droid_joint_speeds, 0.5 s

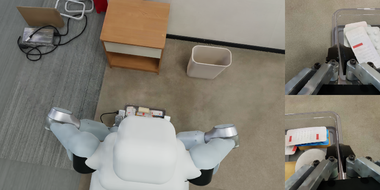R joints -29 53 -83 97 80 27 64, 311 -135 65, 64 -2 -77, -4 -100 0, 6. L joints 29 -47 82 -97 -79 -24 -56, 323 161 66, 64 -3 -76, -5 -100 1, 5. Camera -5 9 1549, 30 2 -95, 10 -100 1

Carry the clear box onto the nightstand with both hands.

[-0.04, -0.04, 0.07, 0.04, -0.05, -0.05, 0.01, 1.00, 0.03, 0.03, -0.05, -0.04, 0.03, 0.03, -0.02, 1.00]
